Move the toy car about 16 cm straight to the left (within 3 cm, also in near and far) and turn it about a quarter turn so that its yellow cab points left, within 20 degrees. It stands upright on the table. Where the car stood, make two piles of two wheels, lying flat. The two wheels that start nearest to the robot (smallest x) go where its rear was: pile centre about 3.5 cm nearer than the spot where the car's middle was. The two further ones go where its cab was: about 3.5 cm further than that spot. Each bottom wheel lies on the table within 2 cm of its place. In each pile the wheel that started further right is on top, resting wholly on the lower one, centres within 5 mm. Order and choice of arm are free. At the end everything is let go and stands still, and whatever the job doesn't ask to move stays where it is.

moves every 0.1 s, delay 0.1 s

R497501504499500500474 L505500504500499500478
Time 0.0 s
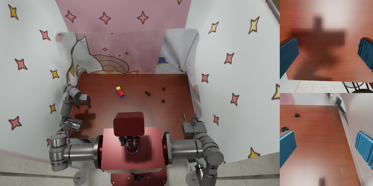C561 R583786360500537593600500500075e577750225 L387785376500600501600500501074e371755336

R493498509499501500474 L513502505500499499478
R487499515497501501491 L523502511501498498492
R483500520495502501500e514528525 L530503516501496498500e507492510
R477502526491503501500e518542545 L539504522502493498500e513491512
R473504531488502500500 L546505527503492498500
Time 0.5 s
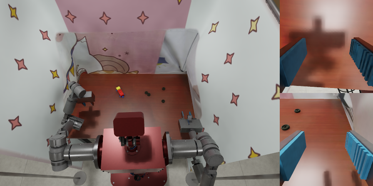C561 R576789366502546589600500497050e579760235 L397785383502600505600498508054e376753340

R471505532487503501500 L549506529504491497500
R471505532487504502500 L549507528504489497500
R470506532487503503500e482526590 L549509528504489498500
R471506531486503503500e488514589 L548509528505489498500
R473507532486503502500 L548510527505489498500
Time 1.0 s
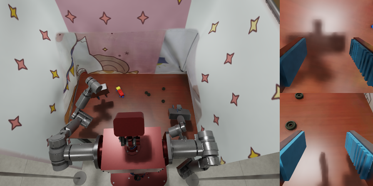C561 R562795381508569572600499491049e571780276 L422788401504599514595492529053e392749346

R470508532487503503500 L548511527505489498500
R471509529489503503500e487489558 L545511525504491498500
R473509526490502503500e496487551 L542512523503493499500e524480508
R480507522493501501500 L535510518502494499500e517478509
R482505518496501502500 L528508513501497499500
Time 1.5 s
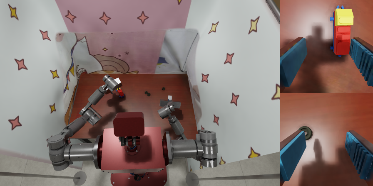C561 R549802396510584553599498485049e563777309 L443793417502597524588487546053e407742349

R486503513497500502500e504492520 L519506508501498500500
R490500509e510494517 L513504504
R495498505 L508504500e501492504
R496498502 L504503498e497495503
R496497501 L502502497
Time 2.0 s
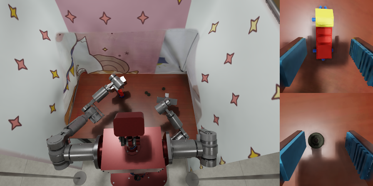C561 R545805400510587549599498484049e563774316 L450795421501596526586486548053e412736352

R496497501 L502502497
R497498502 L502503497
R496498502 L503503497
R498498501 L502501498
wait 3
R497502501 L499506500
R495504503 L498511500
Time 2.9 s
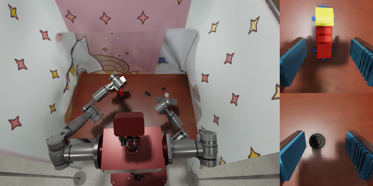C561 R544805400509587549599499484049e563774317 L451796421501597526586486548053e411736352

R494509505 L497519502
R492513505e509498506 L497526504e494502501
R494514503e513499506 L498525504e495499502
R499513503 L498521504
R500509501 L499514503
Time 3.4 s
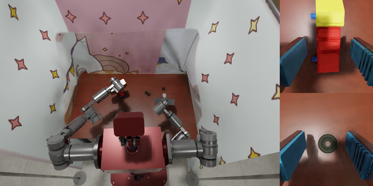C561 R540810402508586550599500484049e566774318 L449807422501597525586486549053e410737351

R499506500 L500509502
R500504500e508498505 L501505501
Re510498506 L501503500
L500501500
Le497497502
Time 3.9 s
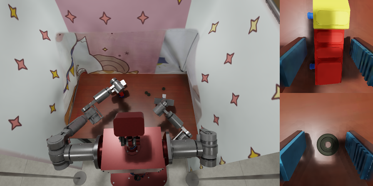C561 R540813402509587549599499484049e568774318 L450811423502597525586486549053e411737351

hold
hold
hold
hold
R500500500500500500470 L500500500500500500468
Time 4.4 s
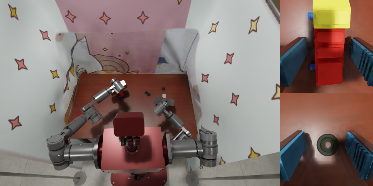C561 R540813402509586549599499484049e569774318 L450811423501597525587486548053e410737352

R500500500499500500470 L500500500500500500468
R500500500500500500490 L500500501500500500489
R499499500500500500493 L500500500500500500489
R500499500499500500493e506497506 L500499500500500500489
R500498500500500500493e508497506
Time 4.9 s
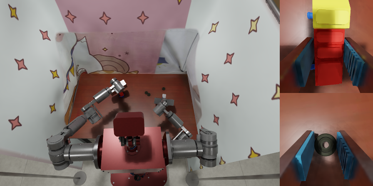C561 R540813402508587549599499484027e569773319 L449811423501597526586486548033e410736352

R500493501 L499497500
R497490501 L499494500
R493489503500497500490 L493490500500498500490
R489489504500494500490 L488487500500496500490
R485492505500491500490 L480489501500490500490
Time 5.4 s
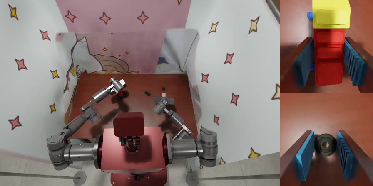C561 R539809403508586550599499487027e570772322 L447808423501597526586486550033e408737352

R483494507500489500490 L475492501500484500490
R483496507499488500490e509492513 L470495501500478500490
R484497506499487500490e511492513 L468496500500473500490
R485497506500487500490 L468498500500472500490
R485498506500487500490 L469499501500473500490
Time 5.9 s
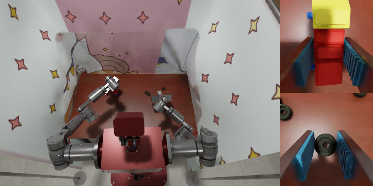C561 R529806407496587550599499510027e571769327 L433804423492597524559485579033e403738352

R485499505500486500490 L469500500500473500490e494493504
R485500505500487500490 L468502500500472500490e494492504
R485500506500487500490 L470504501499476501490
R484500506499487500490 L473505500499481501490
R485500505499489500490 L478506501500487500490
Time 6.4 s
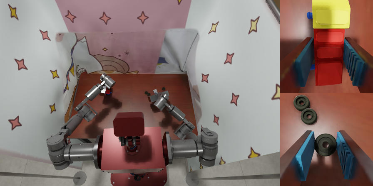C561 R521806410483587547593499536027e573766331 L416806422481597516514486598033e400736353

R486500505500490500490e511487515 L482509501500491500490
R488500504500492500490e513486516 L490510500500495500490
R492500505500494500490 L496510500
R494500503499497500490 L498506500
R497500501499499500490 L500503500
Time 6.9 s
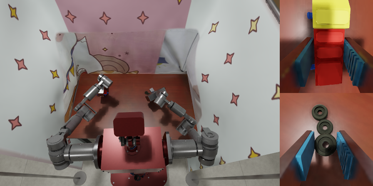C561 R514806412475586544587499550027e576762336 L410810422479597514502486599033e399736353

Re509492507
Re509493507 Le495500501
Le495500501
hold
hold
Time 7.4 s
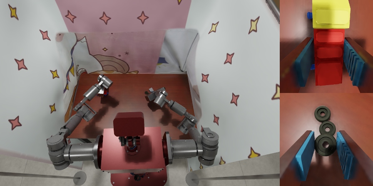C561 R513806413475587543586500551027e577759338 L409811422479597514502486599033e399736354

hold
hold
hold
hold
R498500503 L500500500500500500520
R497500505 L499500500500500500520
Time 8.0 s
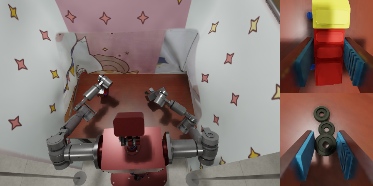C561 R513806413475587543586500551027e577759339 L409811422479597514502486599039e398736354

R496503509 L500496499501500500507
R493504513e498488511 L502492499
R494506511e500489510 L503485498
R496508508 L504478496
R498507504 L506472496
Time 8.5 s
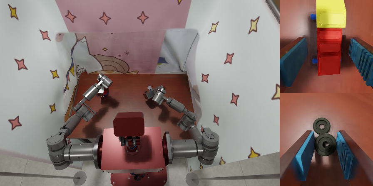C561 R511808418475587543586500551027e576755342 L410806422479597515502485599052e397736354

R499506501 L506469496
R500504500 L504478497
Re506495504 L503488498
Re506495504 L501495499
hold
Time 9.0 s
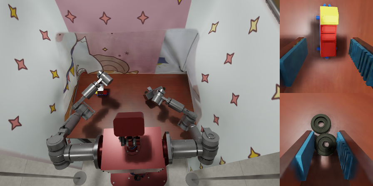C561 R510811418475587542586500551027e576755343 L412795420478597515502485599052e397733355

hold
hold
hold
hold
R500500500500500500523
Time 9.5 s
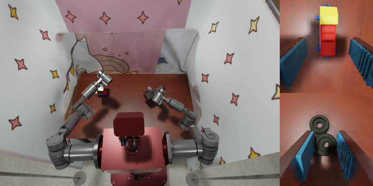C561 R510811418475587543586500551027e576754343 L412795420479597515502485599052e397733355

R500500500500500500523
R500501500500500500507
R500502500
R500504499
R500506499
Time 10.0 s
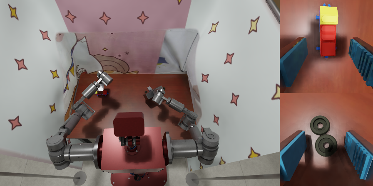C561 R510811418475587543586500551049e576754343 L412795420479597515502485599052e397733355

R500505499e504497502
R500503500e505496503
R501502501
hold
hold
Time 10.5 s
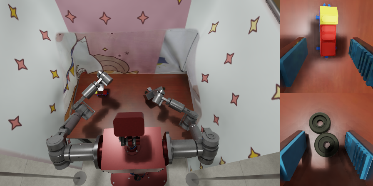C561 R510813418475587543586500551049e577754343 L412795420479597515502485599052e397733355

hold
R500500500500500500470
R501500500500500500470
R500500499500500500491
R500499500500500500493
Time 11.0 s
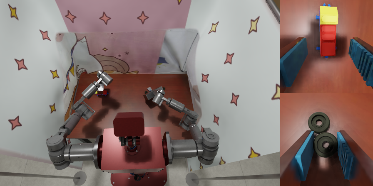C561 R510813418475587543586500551027e577754343 L412795420479597515502485599052e397733355

R500496500500500500493
R499494499500500500493
R493489498
R487486495
R474488491
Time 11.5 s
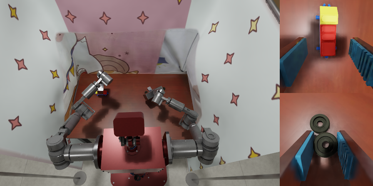C561 R509810418476587543586499550027e575753344 L412795420479597515502485599052e397733355

R464490488
R453494484
R447497482
R451501482
R457504485
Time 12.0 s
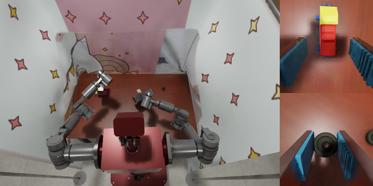C561 R486807409475587543586500550027e560750344 L412795420479597515502485599052e397733355

R467508489
R475511491
R486511495
R495509497
R498506499
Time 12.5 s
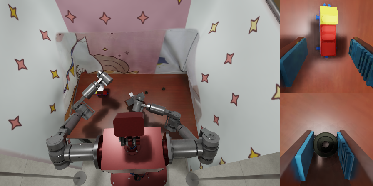C561 R473811405475587543586500551027e548749341 L412795420479597515502485599052e397733355

R499503500
hold
hold
hold
hold
R500500500500499500522 L505499499499503500500
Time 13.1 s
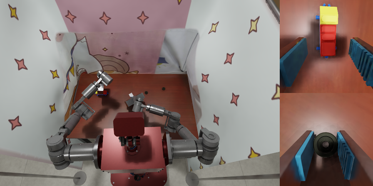C561 R473813405475587543586500551027e548750340 L412795420479597515502485599052e397733355

R500500500500499500522 L510499497499506501500
R501496500500500500506 L517500494500512502500
R501493500 L522501492499517503500
R506489502 L528502491499523504500
R511485504 L533502490500529505500
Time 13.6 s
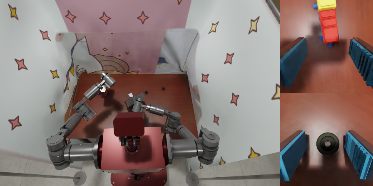C561 R473811405475587543586499552048e549749341 L421794418479596518524487596052e399734354

R524486509500504500500 L532503489500531505500
R534488512500507500500e524499509 L531503489501531505500
R543492515500509500500 L530503489502532505500
R549494517500511500500 L529504490502532505500e506518491
R551497517500513499500 L529505491503532505500e507521488
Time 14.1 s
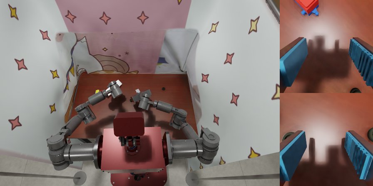C561 R490804411480587546591500541048e560749345 L439795412485594531576491564052e400739352

R550498517500514499500 L530506490503532504500
R550499517500514500500 L529505490504532504500
R550500517500514500500e516509495 L529506490505532503500e498518489
R550501517500514500500e513509494 L530507490505532502500e499522486
R549502516500514500500 L531508489505531502500
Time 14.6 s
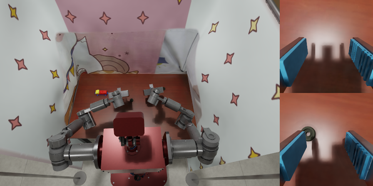C561 R517803421493587550599500515048e571752345 L456799407501590543600496505052e401748347

R546501515500512500500 L530508490505528501500
R543501514500510500500 L528508490504525501500e501514489
R536502512500508500500 L524507492503520501500e507517486
R528502510500505500500e505504497 L522507492502514499500
R518501506e500505496 L514504495502509499500
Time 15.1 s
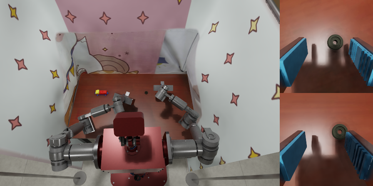C561 R539804428503587550600499495048e579753344 L471802402521587545591500458052e400755342

R512502503500502500500 L508503497501506500500
R505501502 L504502499e509510490
Le509510490
hold
hold
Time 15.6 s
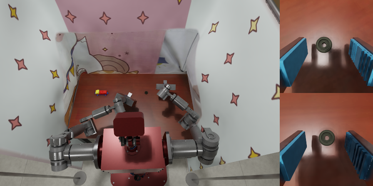C561 R544805430504587550600499493048e579754343 L475803401524586544587500451052e402758339

hold
hold
hold
R501504503 L500504504
R502507506 L501509508
R502513507 L501516508e510510488
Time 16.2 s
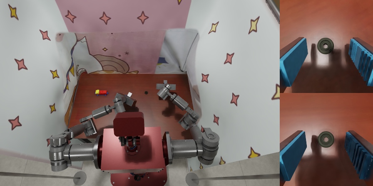C561 R544806431504587550600499492048e579754343 L475805402524586544587501451052e403758339

R501518507 L501521506e512514484
R500514503 L501518502
R500509500 L500512501
R500505500 L500507500
R500503500e495503497 L500503500e506506492
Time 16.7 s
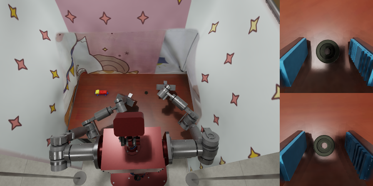C561 R545812433504587550600500492048e578755343 L475813405524586544587500451052e406762335

Re495503498 Le506505493
hold
hold
hold
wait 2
R500500500500500500471 L500500500500500500467
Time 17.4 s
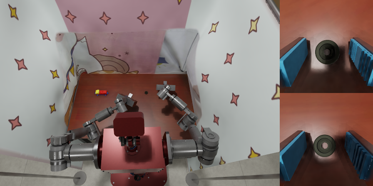C561 R545813433504587550600500492048e577756342 L475813405524586544587500451052e407763333

R500499500500500500471 L500500500500500500467
R500499500500500500490 L500500500500500500489
R499500500500500500493 L500500499500500500492
R499496500500500500493 L500496499500500500492
R499493500500500500493 L499493500500500500493
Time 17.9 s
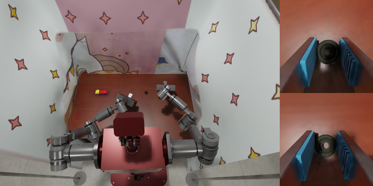C561 R545813433504587550600499492027e576756342 L475813405524586544587501451027e407763333

R494490497 L494489503e500500500
R487486495500499500490 L488485506e497499502
R475488491500496500490 L477487511
R467492487500494500490 L467490516
R457494483500491500490e480505495 L461498519
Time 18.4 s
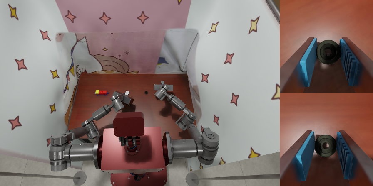C561 R539808430503587550600499495027e575755343 L469807407524586544587501451027e404763334

R451496481500489500490e477505494 L461503519
R452499481500490500490 L470508514
R458500483500491500490 L479512510
R465500486500493500490 L489512505
R472500489500495500490 L496511502
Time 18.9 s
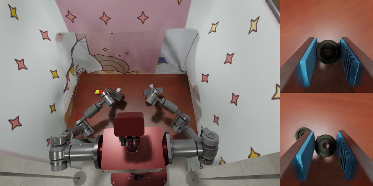C561 R515806421494587550599499513027e564756340 L452809416524586545587501451027e392762336

R481500492500497500490 L499507501
R489500495 L500503500
R495500498e502497503
Re504497504
hold
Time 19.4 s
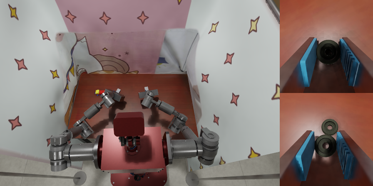C561 R505806416492587549598499518027e560755340 L451812416524586544587501451027e392763335

hold
hold
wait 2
R500500502 L500500499500500500522
R500501504 L500500500500500500522
R500501509 L500498500500500500506
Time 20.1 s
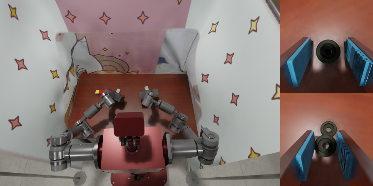C561 R506806417492587549598499518027e560755341 L451813416524586544587501451045e392763335

R500501512 L500494500
R499502512 L499489499
R499505513 L498484499
R500506509e501493505 L491479496
R500507505e503496504 L485476493
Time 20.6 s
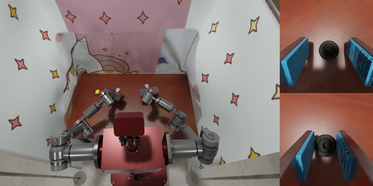C561 R506808423492587549598499518027e558752343 L450807415524586544587501451048e391762335

R500506503 L481485491
R500504501 L480493490
R500502500 L485499493
R500501500 L491502496
L496502498
